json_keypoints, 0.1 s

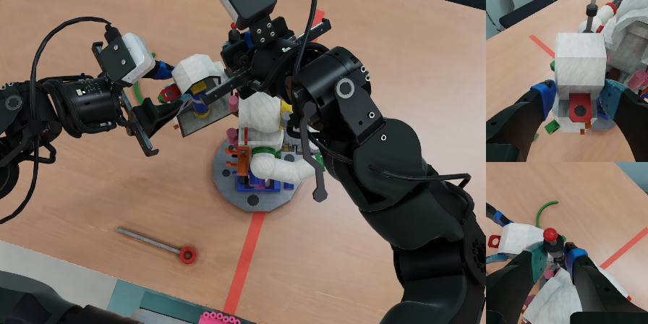R 376 62 351, 47 59 -66, 78 -63 0, 13. L 334 134 284, 62 -63 -46, -71 -70 0, 37. Camera 60 -38 912, 30 9 -95, 28 -96 0
{"right": {"points": [319.5, -8.0, 429.5, 363.5, 72.8, 350.7, 389.2, 52.0, 350.6]}, "left": {"points": [258.9, 209.3, 340.1, 313.4, 113.6, 284.5, 354.0, 153.9, 284.5]}}

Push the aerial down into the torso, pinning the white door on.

{"right": {"points": [318.9, -8.5, 428.0, 369.0, 67.7, 349.5, 384.5, 55.0, 349.5]}, "left": {"points": [258.7, 209.3, 339.9, 326.6, 126.7, 284.5, 340.8, 140.8, 284.5]}}
